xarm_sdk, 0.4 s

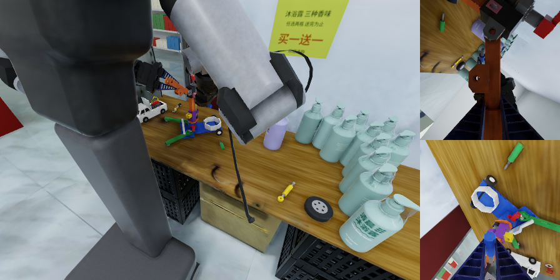R 326 -140 211, 49 17 -85, -85 29 -43, 14. L 292 -11 282, 29 -91 -30, 63 -5 77, 22. Camera -279 -440 585, 69 33 -64, 44 -90 1
right.set_servo_cartesian([325.6, -139.8, 210.8, -153.0, 16.4, -100.5])
right.set_gripper_position(119)
left.set_servo_cartesian([292.4, -10.6, 282.5, 111.3, 34.1, 30.1])
left.set_gripper_position(177)

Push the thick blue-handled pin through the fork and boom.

right.set_servo_cartesian([348.0, -106.9, 229.5, -148.9, 12.7, -87.9])
right.set_gripper_position(0)
left.set_servo_cartesian([292.5, -10.3, 282.5, 111.4, 34.1, 30.2])
left.set_gripper_position(0)
